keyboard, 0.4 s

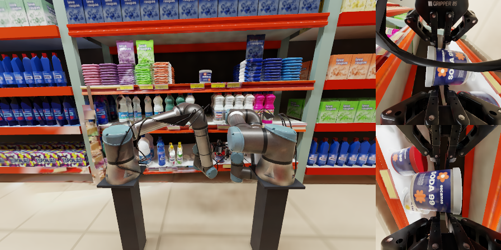R 403 472 1019, 38 23 90, 11 -97 21, 16. L 300 475 1077, 79 21 57, -11 97 -20, 15. Camera 277, -1 25 97, 100 2 0

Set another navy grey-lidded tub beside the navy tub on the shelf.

R> a22 r24 s17 i1 q3 x1 L> a25 r24 s22 i1 q3
